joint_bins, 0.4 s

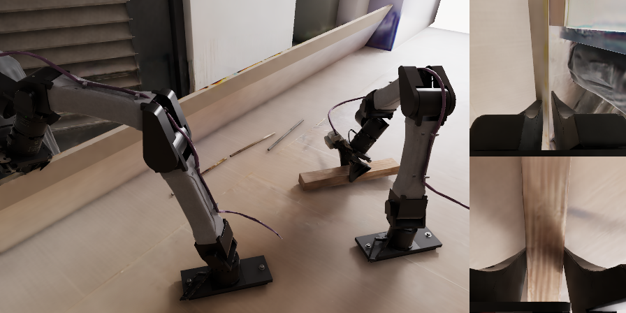R joints -11 102 61 -57 -31 -104, 283 -229 32, -1 53 -85, 100 0 0, 50. L joints 66 109 117 -68 -6 -63, 199 634 248, 11 50 -86, 74 54 41, 10. Camera -541 340 746, 80 -19 -57, -23 -97 0

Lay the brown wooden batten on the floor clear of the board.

129 127 128 129 130 131 228 128 128 128 128 128 128 0
